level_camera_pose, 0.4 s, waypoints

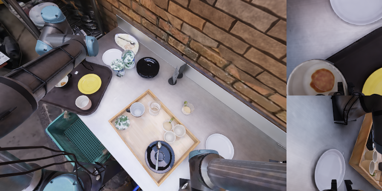R 534 603 -40, -71 67 20, -65 -74 19, 14. L -373 650 519, -9 99 10, 66 13 -74, 8. Camera 766, 0 92 40, 100 0 0
R633651240429567520435426519014 L407663380491599510566513426008

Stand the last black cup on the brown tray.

L379675382487599508585515450000
